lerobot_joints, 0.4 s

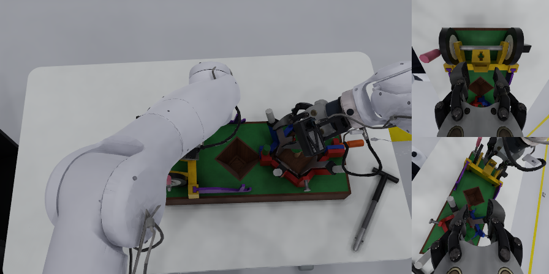R joints 21 -59 -59 -77 -50 -30 -44, 470 -110 227, -2 80 -60, 87 31 37, 36. L joints -18 -102 67 -58 158 44 49, 495 100 142, 1 26 -97, 100 -2 0, 50. Camera 139 72 1019, 39 -2 -92, -6 -100 0
{"right_j1.pos": 21.3, "right_j2.pos": -58.7, "right_j3.pos": -58.5, "right_j4.pos": -77.3, "right_j5.pos": -50.1, "right_j6.pos": -30.4, "right_j7.pos": -44.2, "right_grip.pos": 33, "left_j1.pos": -18.1, "left_j2.pos": -101.6, "left_j3.pos": 66.8, "left_j4.pos": -57.9, "left_j5.pos": 157.9, "left_j6.pos": 43.5, "left_j7.pos": 49.4, "left_grip.pos": 46}

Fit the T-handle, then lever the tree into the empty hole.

{"right_j1.pos": 28.8, "right_j2.pos": -56.5, "right_j3.pos": -63.7, "right_j4.pos": -81.6, "right_j5.pos": -60.0, "right_j6.pos": -32.2, "right_j7.pos": -44.4, "right_grip.pos": 33, "left_j1.pos": -21.8, "left_j2.pos": -97.7, "left_j3.pos": 61.3, "left_j4.pos": -60.7, "left_j5.pos": 153.0, "left_j6.pos": 42.2, "left_j7.pos": 56.6, "left_grip.pos": 47}
